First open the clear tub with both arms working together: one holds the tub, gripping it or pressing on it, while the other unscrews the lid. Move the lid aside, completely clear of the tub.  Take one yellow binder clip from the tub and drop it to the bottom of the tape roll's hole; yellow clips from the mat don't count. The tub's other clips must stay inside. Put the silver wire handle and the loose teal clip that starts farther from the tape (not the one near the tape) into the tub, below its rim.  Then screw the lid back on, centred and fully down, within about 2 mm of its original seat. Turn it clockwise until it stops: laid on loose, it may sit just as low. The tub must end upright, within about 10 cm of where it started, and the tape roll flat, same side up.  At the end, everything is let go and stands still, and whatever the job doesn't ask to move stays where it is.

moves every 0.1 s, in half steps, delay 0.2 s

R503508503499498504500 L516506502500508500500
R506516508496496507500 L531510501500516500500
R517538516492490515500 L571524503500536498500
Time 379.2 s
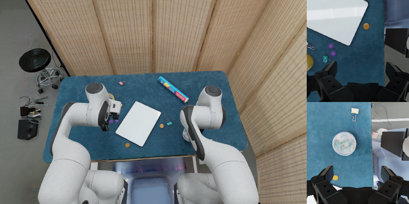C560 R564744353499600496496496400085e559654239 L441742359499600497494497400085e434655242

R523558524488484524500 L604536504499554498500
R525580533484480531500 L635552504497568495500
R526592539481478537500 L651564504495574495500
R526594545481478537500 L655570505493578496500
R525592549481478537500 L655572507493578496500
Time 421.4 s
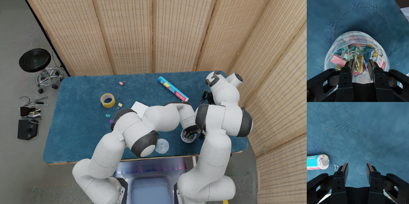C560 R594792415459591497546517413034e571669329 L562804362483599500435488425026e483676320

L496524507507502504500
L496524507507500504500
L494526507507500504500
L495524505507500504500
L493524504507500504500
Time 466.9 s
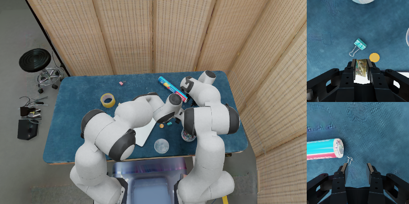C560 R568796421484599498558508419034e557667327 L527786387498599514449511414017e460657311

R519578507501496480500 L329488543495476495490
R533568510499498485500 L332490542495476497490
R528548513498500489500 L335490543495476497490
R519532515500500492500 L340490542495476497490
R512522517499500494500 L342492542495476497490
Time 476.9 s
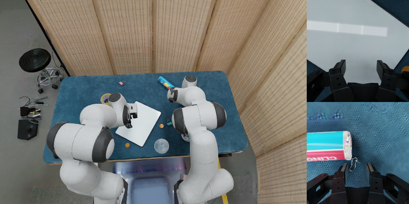C560 R563811423502600498564497424034e549675334 L468794379517599500510498400055e442650300

R497506505 L607492372507488487500
R497506505 L602494376507488487500
R497506505 L599498380507490489500
R497506505 L574524407507490489500
R497506505 L552550430506492491500
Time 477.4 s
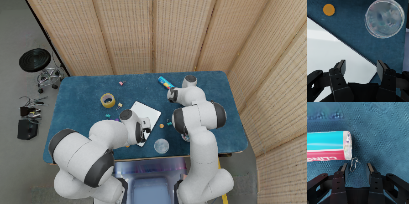C560 R563811423502600498564498423034e549675334 L491794355525597501512498401055e446648289

R497506505 L522566462506494493500
R497506505 L502580484
R497506503 L497566503
R499504504 L501548515499494504500
R499504504 L503530515499494504500
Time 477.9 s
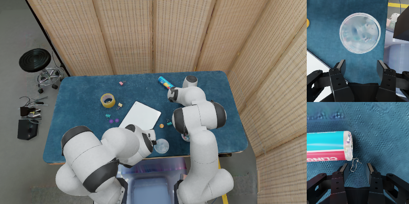C560 R563811423500600499564499423034e549675334 L500800342532595504514500401055e451649289

R499504504 L501516515501494502500
R499504504 L495510513502494500500
R499504504 L493508513502494500500
R499504504 L494508509
R499504504 L496508507
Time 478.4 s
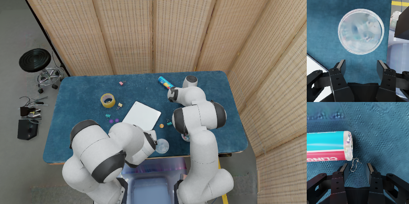C560 R563811423500600499564499423034e549675334 L501804343531595504515499401055e455651295

R499504504 L499508504
R499504504 L500504502
R499504504
R499504504
R499504504
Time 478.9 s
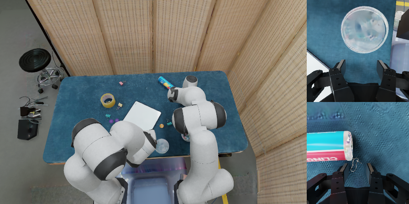C560 R563811423500600499564499423034e549675334 L500805344531595505517499401055e456651297

R499504504
R499504504
R499504504
R499504504
R499504504
R499504504
R499504504
R500502502502500500500
R500500502504500501492
R500498502503500503492
R500498502504500501493
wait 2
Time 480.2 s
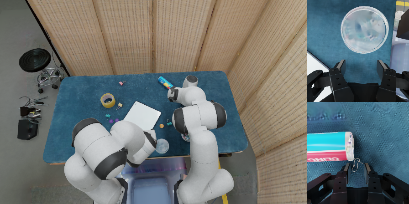C560 R562811424499600500564500423026e550675334 L500805344531595505517499401055e456651297

R501500496
hold
hold
L499500496
L497502495
L497502495
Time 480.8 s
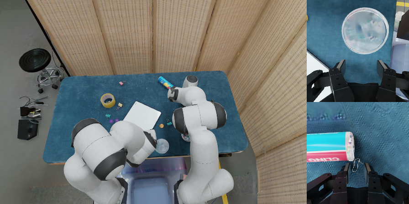C560 R562811424499600500564501423026e550675334 L500805344531595505517500401055e456651297

L497502497
hold
R501500496
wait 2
R501500496
R501500496502500500474
R501500496502500500474
R501500496502500500475
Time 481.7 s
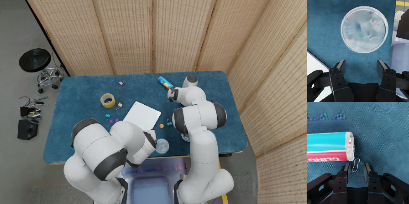C560 R562811424499600500564501423025e550675334 L500805344531595505517500401055e456651297

R500496492502498500480
R498496491502498500480
R498496491502498500480
R498496491
R498496491
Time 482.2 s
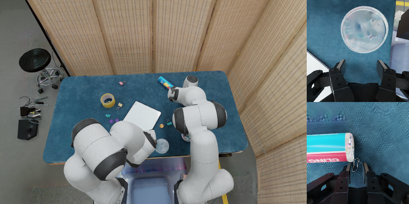C560 R563811424499600501564501423020e550675334 L500805344531595505517500401055e456651297

R498496491
R498496491
R500496492
R498496491
R498496491
R498496491
R498496491
R500496492
R500486492
R500478492
R503448495500500500490
R505420495
R508404494496500499490
R511394490495500497490
R512414484495500497490
R509440480495502497490
